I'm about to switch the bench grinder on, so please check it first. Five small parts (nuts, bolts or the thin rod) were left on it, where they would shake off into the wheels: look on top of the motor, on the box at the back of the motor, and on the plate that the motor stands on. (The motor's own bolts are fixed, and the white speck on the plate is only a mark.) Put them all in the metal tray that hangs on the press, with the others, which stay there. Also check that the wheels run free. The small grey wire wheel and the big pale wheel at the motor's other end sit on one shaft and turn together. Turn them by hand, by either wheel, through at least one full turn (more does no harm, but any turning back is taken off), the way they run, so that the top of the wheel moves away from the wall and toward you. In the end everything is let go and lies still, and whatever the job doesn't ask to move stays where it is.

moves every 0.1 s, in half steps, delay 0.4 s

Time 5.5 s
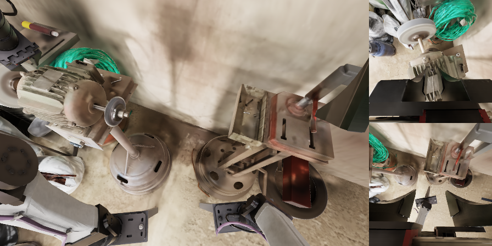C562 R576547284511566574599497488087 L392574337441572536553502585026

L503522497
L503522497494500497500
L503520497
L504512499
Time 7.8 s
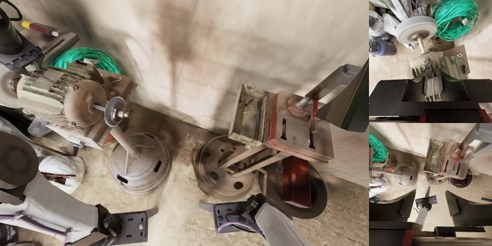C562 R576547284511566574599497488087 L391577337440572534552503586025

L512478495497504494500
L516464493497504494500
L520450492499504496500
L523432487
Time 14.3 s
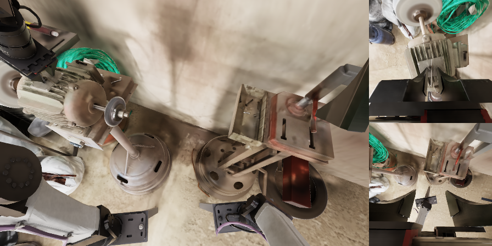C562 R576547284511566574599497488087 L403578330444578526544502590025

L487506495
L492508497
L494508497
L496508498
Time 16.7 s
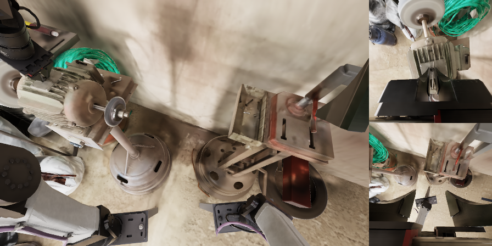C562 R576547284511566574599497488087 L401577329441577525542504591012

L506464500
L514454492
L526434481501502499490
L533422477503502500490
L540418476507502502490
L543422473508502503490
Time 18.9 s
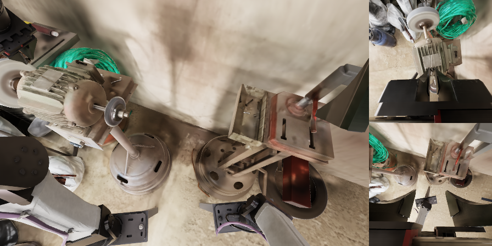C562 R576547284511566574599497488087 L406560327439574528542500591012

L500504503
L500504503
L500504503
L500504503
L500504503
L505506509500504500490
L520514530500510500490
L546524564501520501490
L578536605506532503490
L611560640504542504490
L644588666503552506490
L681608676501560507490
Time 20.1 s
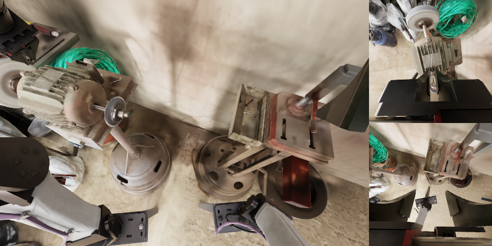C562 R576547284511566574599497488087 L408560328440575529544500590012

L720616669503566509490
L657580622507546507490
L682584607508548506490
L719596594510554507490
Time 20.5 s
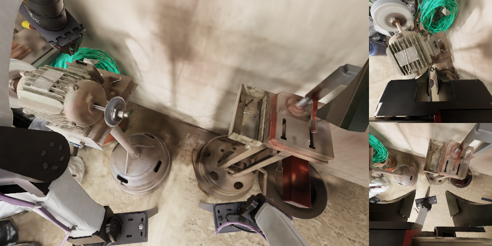C562 R576547284511566574599497488087 L433569349449573546566499575012

L673582577508544506490
L731608561507556507490
L761616533511560506490
L693592528510544505490
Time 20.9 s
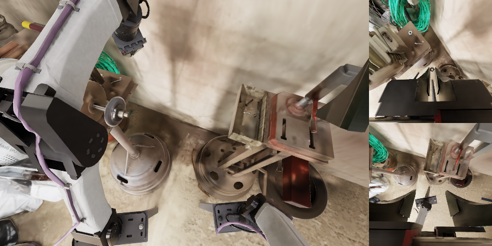C562 R576547284511566574599497488087 L461580363460571558583500556012

L732614500508552506490
L750622472510556505490
L682596484510542502490
L704612452508546503490
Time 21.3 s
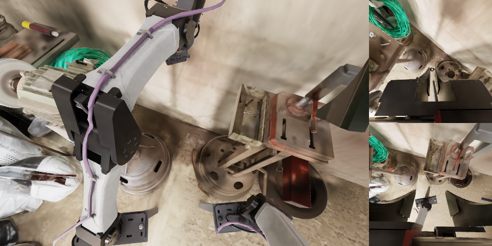C562 R576547284511566574599497488087 L500593368478568570595500530012

L709616428511548503490
L720624407513552502490
L660602428508540503490
L640594421508536503490
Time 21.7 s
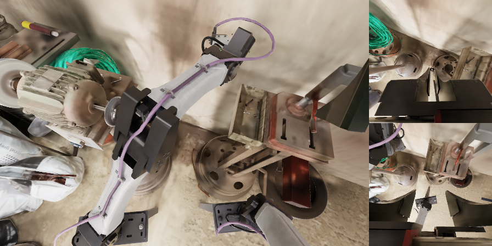C562 R576547284511566574599497488087 L537607361496566575600501504012

L614578435508530500490
L595576447508526500490
L571574456506520503490
L543562473503514503490
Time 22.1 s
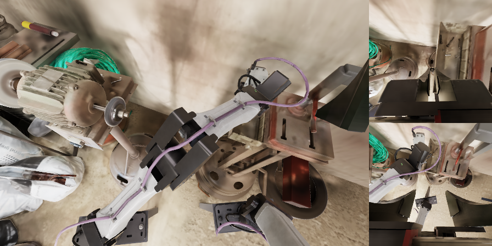C562 R576547284511566574599497488087 L569621343515564576598502479012

L520542498503508503490
L505536512
L501536516
L499538514
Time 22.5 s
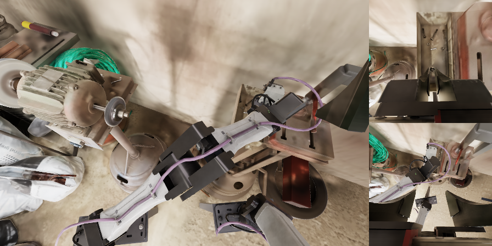C562 R576547284511566574599497488087 L582627333524561575595502468012

L499538514
L498534513
L497524511
L500506508
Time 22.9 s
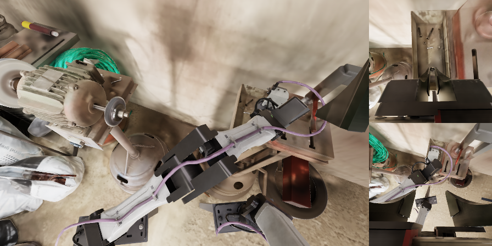C562 R576547284511566574599497488087 L584628332526560575594502466012

L503494506
L506492500
L506494497
L503494497
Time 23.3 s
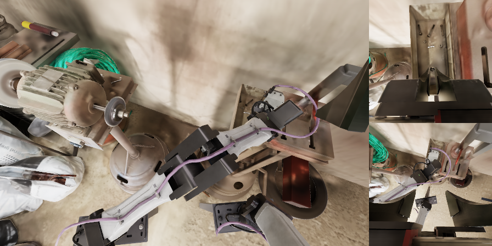C562 R576547284511566574599497488087 L583633333525561575594505465012

L504494496
L504494496
L503494497
L503496497
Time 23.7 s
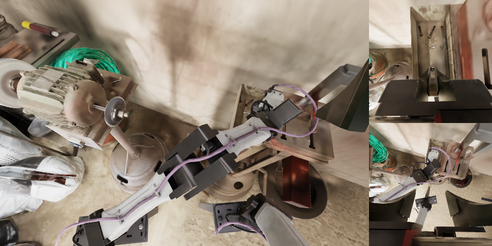C562 R576547284511566574599497488087 L584633334525561575594504465012

L503496497
L503494497
L503494497
L501496499
L501496499
L506510503
L508524509
L512546516
L513570520
L509590524
L505592526
L502574528
L500554527
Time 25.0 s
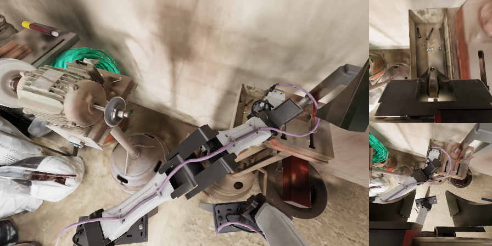C562 R576547284511566574599497488087 L586634335527560576594503465012

L501540524
L501534521
L497534517
L494538514
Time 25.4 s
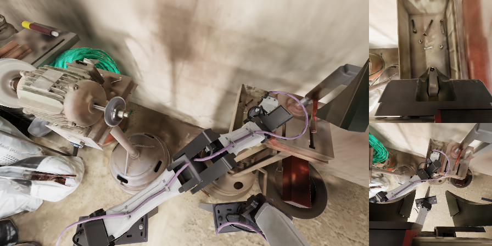C562 R576547284511566574599497488087 L587646337526561575594503465012

L491534511500500503514
L491528511500500503510
L493522510500500503508
L491524508
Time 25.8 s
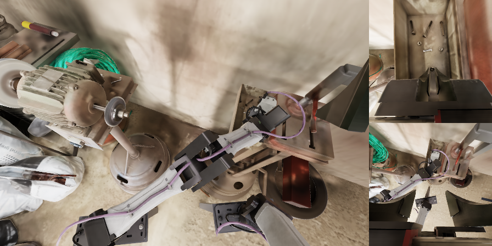C562 R576547284511566574599497488087 L589648339527560575594502465012

L491524508
L490524507
L490508507
L493486504
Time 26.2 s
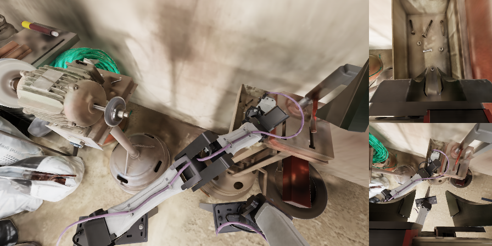C562 R576547284511566574599497488087 L589649339527560575593502465022

L495460494
L493444484
L490404471
L489358461
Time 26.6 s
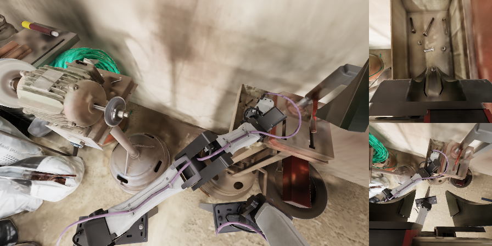C562 R576547284511566574599497488087 L588651340526561575594503465022

L495362469
L501352472504498493500
L500364467
L493406463
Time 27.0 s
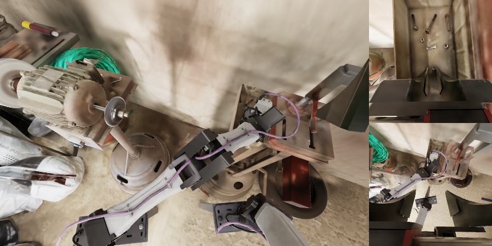C562 R576547284511566574599497488087 L585651339524562574593505465022

L491432467
L492446474
L492450480
L494448481
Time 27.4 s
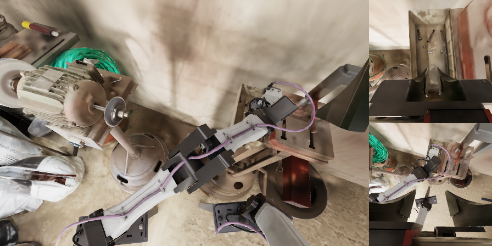C562 R576547284511566574599497488087 L586633337527560575593503464022

L498450486
L500456492
L500474497
L496496501
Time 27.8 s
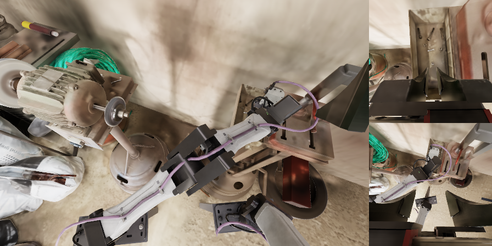C562 R576547284511566574599497488087 L585632336526562574593504464022

L494510503
L496512501
L499508501
L500506503
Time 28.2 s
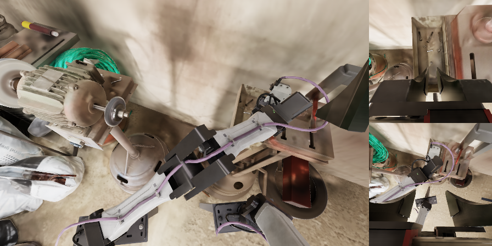C562 R576547284511566574599497488087 L585625334526560576594503465022

L500506503
L500504503
L500506503
L500504503
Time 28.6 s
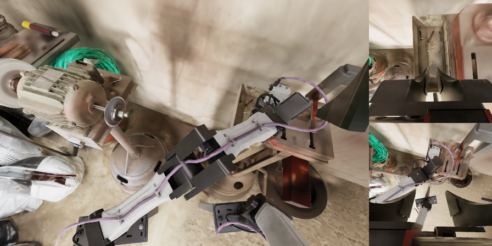C562 R576547284511566574599497488087 L585626334526560576594503466022

L500506503
L491500511500498500500
L462486535499492501500
L415464571496480501500
L353434612496466501500
L288398642494452500500
L335402605497462497500
L308390594496458496500
L271394577493450498500
L205388564489440500500
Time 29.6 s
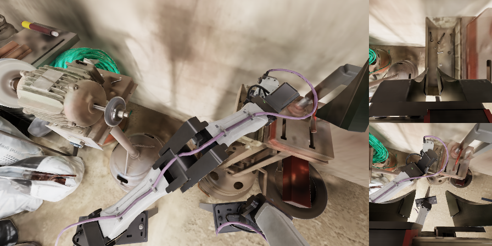C562 R576547284511566574599497488087 L572624345516563576597505475022

L265412544490452498500
L232402523490444498500
L217402487489440497500
L299436469487458498500
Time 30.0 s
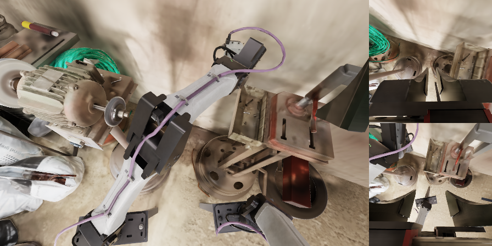C562 R576547284511566574599497488087 L538607363497563577600503501022

L260422445487448498500
L243416414489442497500
L313444420487456498500
L297436394489450497500
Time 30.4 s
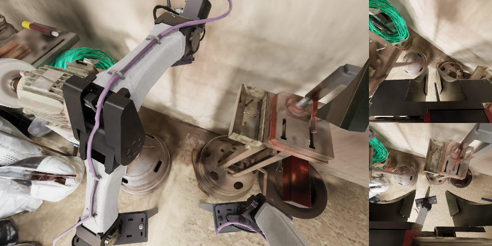C562 R576547284511566574599497488087 L492591371474566571594502533022

L304436371490446495500
L302440340486442494500
L312438328489442494500
L357450338490450495500
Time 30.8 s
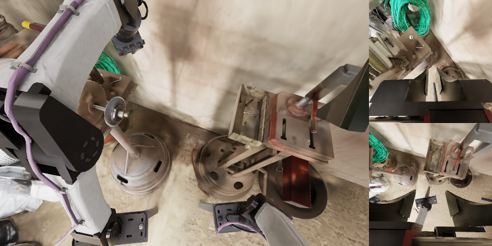C562 R576547284511566574599497488087 L453578362456568559581502559022

L411470367489464494500
L455490411489478494500
L481506450490488495500
L494510473492494497500
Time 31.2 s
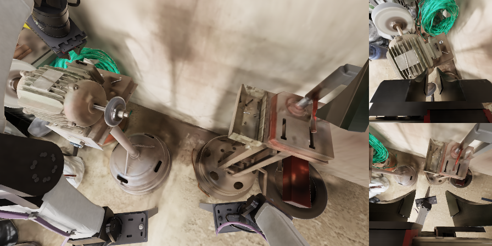C562 R576547284511566574599497488087 L419566340442570541559501581022

L499508482493498498500
L499504484
L499502487
L499502487
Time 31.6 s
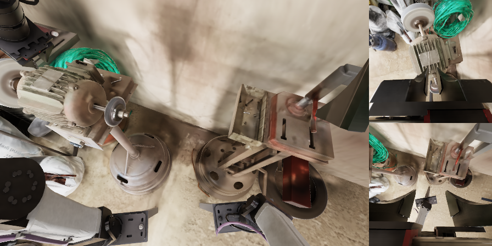C562 R576547284511566574599497488087 L411563328439572533549502587022

L498500489
L497500491
L497498494
L499498496
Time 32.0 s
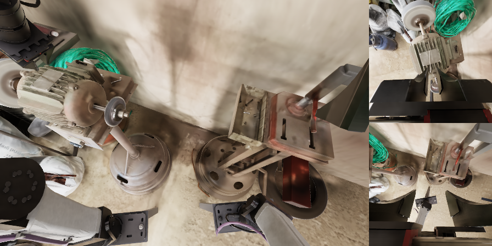C562 R576547284511566574599497488087 L411564327439573531549503587022

hold
hold
hold
hold
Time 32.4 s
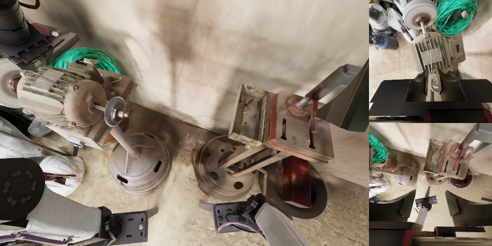C562 R576547284511566574599497488087 L411564326439573530548504587022

hold
L497510503
L493520504
L487534507
L481540518507500502500
L481538523510502502500
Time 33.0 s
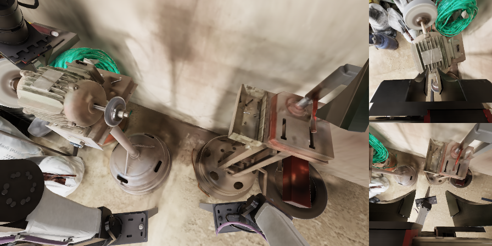C562 R576547284511566574599497488087 L411564325439573530548504588022

L482530530513502502500
L485522536514504503500
L487518536514506503500
L490514534511508503500
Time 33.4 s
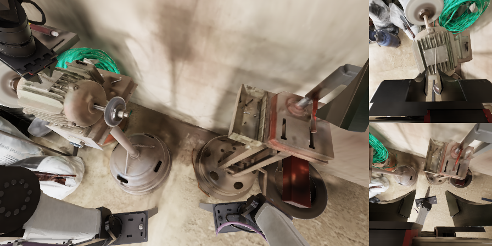C562 R576547284511566574599497488087 L409572323439575525546508588022

L490518531507508502500
L492518527503508500500
L496518523501506499500
L499518520499508499500
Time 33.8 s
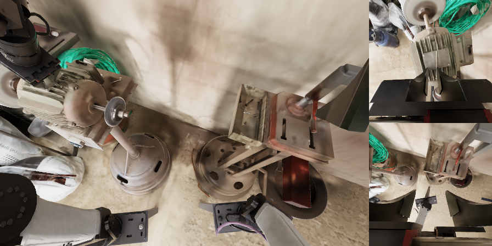C562 R576547284511566574599497488087 L407576324438574527545505589022

L501518518499508499500
L501518518499508499500
L499518517499508499500
L501518516497506497491
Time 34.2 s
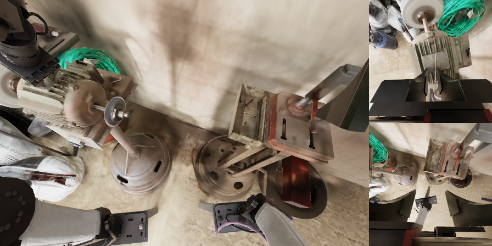C562 R576547284511566574599497488087 L406576325437572529545504589022

L502518514499504496491
L502518514499504496481
L504518513500504497486
L504518513500504497494
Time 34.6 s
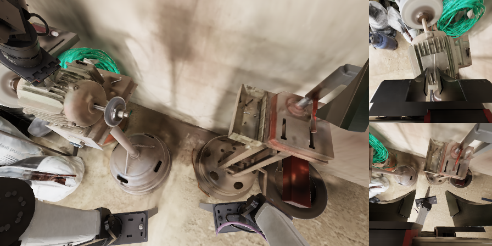C562 R576547284511566574599497488087 L406577326437572529546504589021

L504518513
L504518513
L504518513
L504500513
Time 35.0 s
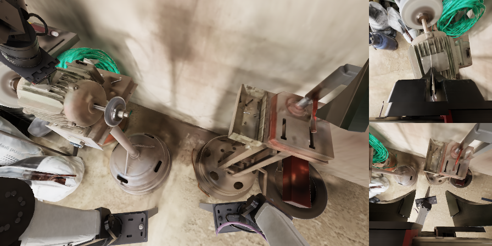C562 R576547284511566574599497488087 L405577326437572530546504589002

L504480513
L510462510
L517448503
L526438490
L533436483493502496498
L536446483492500497498
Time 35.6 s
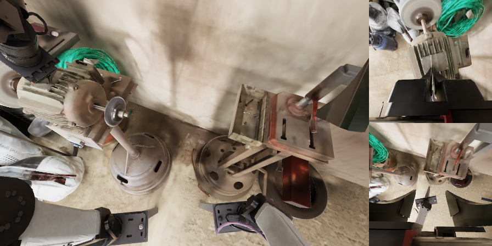C562 R576547284511566574599497488087 L405576327437572531547503588002

L539458483490500495498
L532484481490498495498
L519500485489498497498
L512508489490496498498
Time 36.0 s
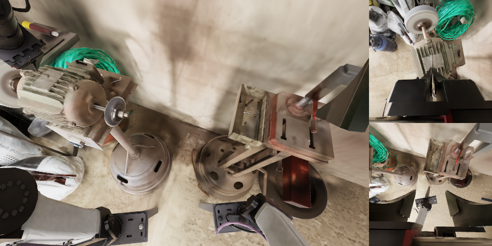C562 R576547284511566574599497488087 L406564327437570533547501588002

L510504496494498500498
L508500500
L508498500
L507498502
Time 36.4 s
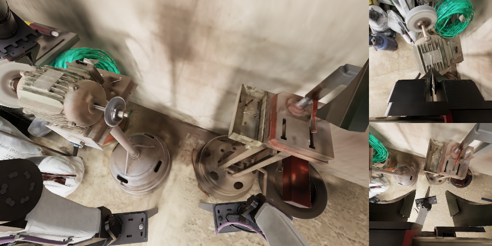C562 R576547284511566574599497488087 L410560324439573531548503587002

hold
hold
hold
hold
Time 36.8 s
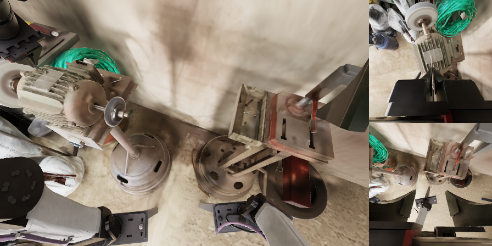C562 R576547284511566574599497488087 L411560324439573531549503587002

hold
hold
L507502510
L526510531501510499498
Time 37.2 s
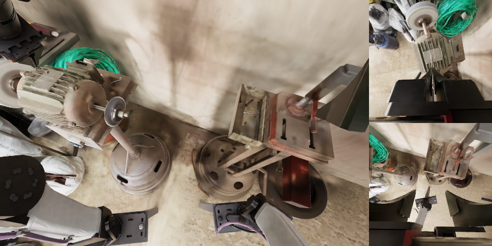C562 R576547284511566574599497488087 L411560324439573530548504588002

L559524563499522499498
L597542595497536497498
L638556628499548496498
L682568642500558494498
L724578644503568494498
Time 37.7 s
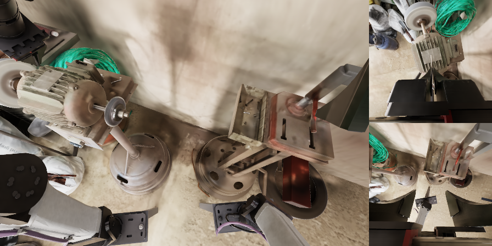C562 R576547284511566574599497488087 L414562327440573531551505586002

L767590631503576492498
L691562587506556492498
L713568573505558490498
L746578550505564490498
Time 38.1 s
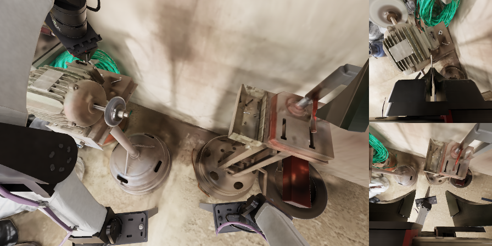C562 R576547284511566574599497488087 L437571344448575541569508572002

L695564539503550492498
L752592509497564491498
L771598480497568491498
L698566490503552492498
